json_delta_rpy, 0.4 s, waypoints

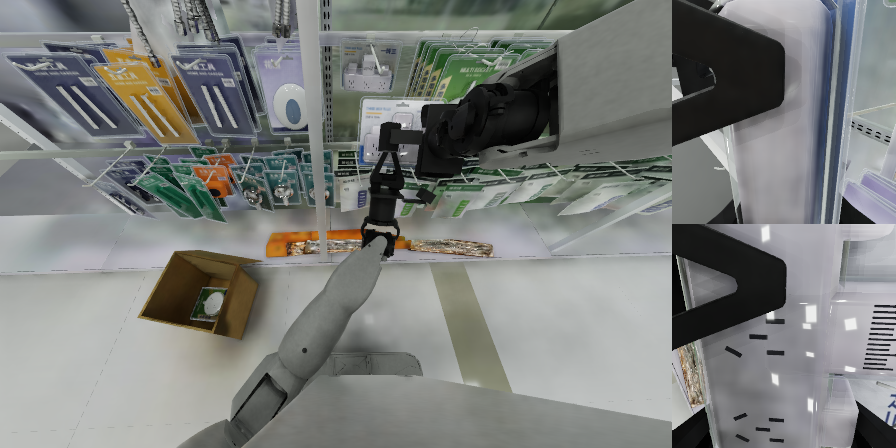R 519 -122 887, 71 -6 -70, 70 -5 72, 71. L 527 -53 871, 64 -5 76, 76 -9 -64, 33. Base. Camera 160 59 1164, 54 0 -84, 0 -100 0

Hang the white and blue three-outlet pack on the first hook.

{"right": {"position": {"x": 2.6, "y": -0.5, "z": 2.5}, "rotation": {"roll": -0.1, "pitch": -0.8, "yaw": 0.1}, "grip": 1.00}, "left": {"position": {"x": -1.4, "y": -1.0, "z": -1.1}, "rotation": {"roll": 0.2, "pitch": 0.0, "yaw": 0.0}, "grip": 0.00}}
